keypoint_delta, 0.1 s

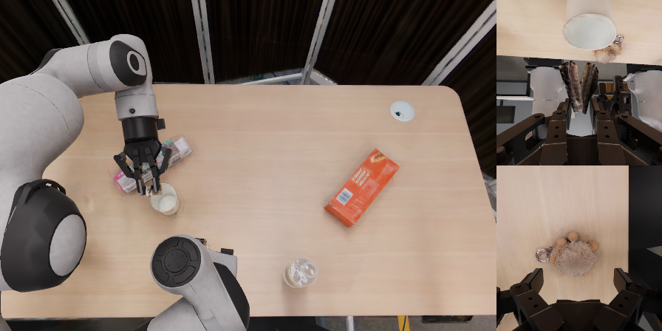R -106 790 41, -4 100 0, -10 0 -100, 85. L -220 712 230, 13 43 -89, 99 1 15, 23. Camera 890, 1 93 37, 100 -2 0

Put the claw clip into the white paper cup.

R495518501503499502500501502 L516511503482493494518494500
